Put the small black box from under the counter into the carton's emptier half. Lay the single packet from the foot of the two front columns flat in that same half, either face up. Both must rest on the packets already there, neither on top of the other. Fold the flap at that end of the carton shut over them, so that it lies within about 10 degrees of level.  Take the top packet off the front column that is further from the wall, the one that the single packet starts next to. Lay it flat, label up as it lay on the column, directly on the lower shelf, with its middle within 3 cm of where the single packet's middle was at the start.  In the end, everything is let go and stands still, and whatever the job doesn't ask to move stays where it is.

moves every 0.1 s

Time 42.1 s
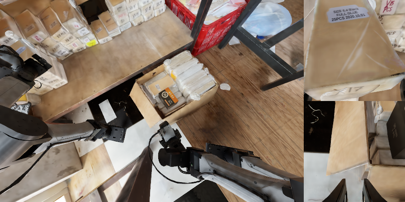C574 R502642252458562566583497556017 L345594326443545569578501563097

R489521494517507513487 L494499511501496500500
R491523495516506513493 L492498510501489500500
R492526497514506512491 L491498509501485500500
R494529498513506512500 L490498507501483500500
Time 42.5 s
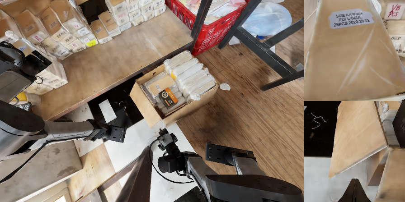C574 R500653248455549575584495554000 L343594330438545564572501569097

R494533501510506510500 L491498502501487500500
R491534503508505510500 L493498498501491500500
R491521504505505509500 L495498496501495500500
R494522505504504507500 L497499497500496500460
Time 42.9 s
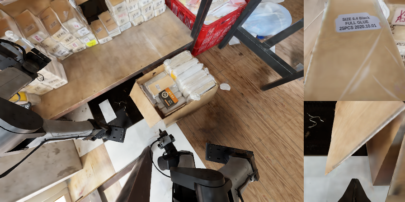C574 R498663248455541579586498550000 L342593331433545560567501574095

R495526506504504505500 L497500497500497500460
R496534509504504503500 L497500498500498500460
R499536511504504500500 L497500497500498500460
R497526515503504500500 L498500498500498500460
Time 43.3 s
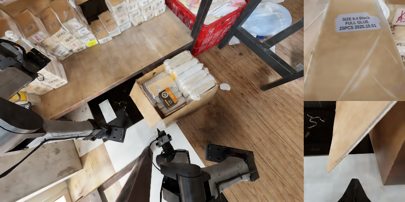C574 R495672249454537581587502548000 L342593331433545559566500575093

R495519519503504499500 L498500498
R496514523503504497500 L499495498500499501490
R497513523502503495500 L500489498501500502490
R498513520502502494500 L505483499502503503490
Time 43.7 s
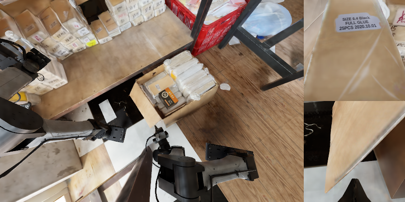C574 R491673255458534584590505544000 L342593331433545559566500575093

R498514518501500493500 L511477500503506504490
R498515515500499493500 L523474505503512504490
R498516514500498493500 L535470509504517504490
R499515509499498494500 L547473514504522504490
